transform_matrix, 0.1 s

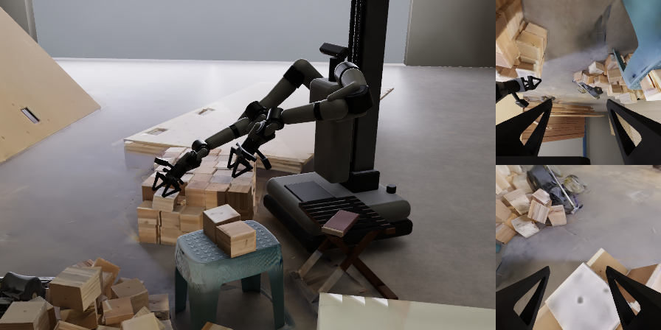R 696 -132 242, 75 25 -61, 28 -96 -4, 90. L 471 155 410, 60 -8 -80, 12 99 -1, 89. Camera 972 1779 1050, -31 -89 -34, -95 33 0
right matrix: 0.595 0.278 0.754 0.696 0.136 -0.960 0.246 -0.132 0.792 -0.044 -0.609 0.242; gripper: 0.090
left matrix: -0.794 0.119 0.596 0.471 0.091 0.993 -0.077 0.155 -0.601 -0.006 -0.799 0.410; gripper: 0.089

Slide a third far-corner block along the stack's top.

right matrix: 0.601 0.282 0.747 0.690 0.136 -0.958 0.252 -0.129 0.787 -0.050 -0.615 0.235
